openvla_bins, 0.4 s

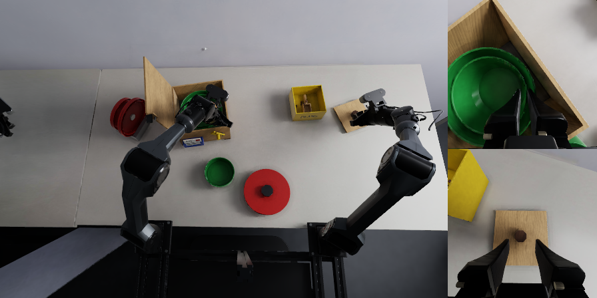R 522 -131 1043, -11 -18 98, 94 -33 5, 43. L -32 -122 1020, 17 -6 98, 89 44 -13, 11. Camera 1031, -5 -30 -95

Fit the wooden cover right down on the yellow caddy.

127 127 137 128 128 128 111 128 128 128 128 128 128 28
